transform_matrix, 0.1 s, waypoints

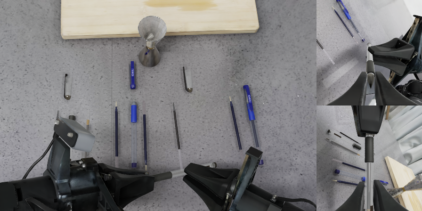R 240 -82 110, 51 81 -28, 67 -17 72, 10. L 228 -9 136, 20 -88 -42, -51 -46 73, 8. Camera 154 5 718, 30 -6 -95, -2 -100 6
right matrix: -0.538 0.670 0.511 0.240 0.559 -0.170 0.811 -0.082 0.631 0.722 -0.283 0.110; gripper: 0.010
left matrix: 0.838 -0.508 0.199 0.228 -0.071 -0.464 -0.883 -0.009 0.541 0.726 -0.425 0.136; gripper: 0.008

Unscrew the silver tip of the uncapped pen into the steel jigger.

right matrix: -0.542 0.666 0.513 0.240 0.564 -0.164 0.809 -0.082 0.623 0.728 -0.287 0.109; gripper: 0.000
left matrix: 0.912 0.358 0.201 0.229 0.327 -0.336 -0.883 -0.008 -0.249 0.871 -0.423 0.136; gripper: 0.000
